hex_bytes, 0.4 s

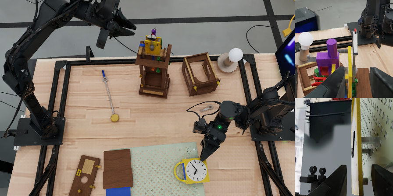R 163 837 140, -54 1 -84, 1 100 0, 19. L -73 589 504, 91 38 -19, -20 0 -98, 19. Camera 1009, -3 91 41, 100 4 0

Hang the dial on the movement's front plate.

8028068117FF80E7F8FFF800800800800800800C3E
